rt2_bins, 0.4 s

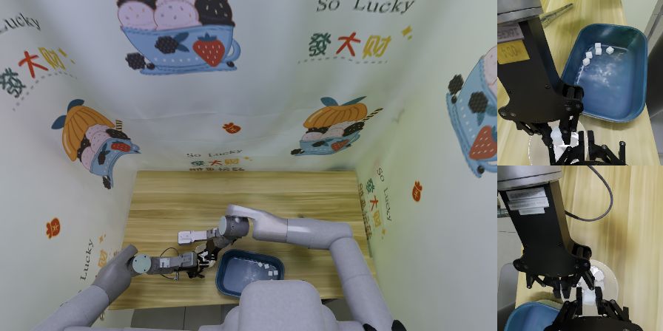R 299 222 108, -11 46 -88, 99 7 -9, 18. L 260 231 99, 9 -76 -65, -100 -6 -7, 5. Camera 35 55 1272, 47 0 -88, -5 -100 -2

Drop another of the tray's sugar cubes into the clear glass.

0 128 128 128 127 128 127 213 128 128 128 128 128 128 255
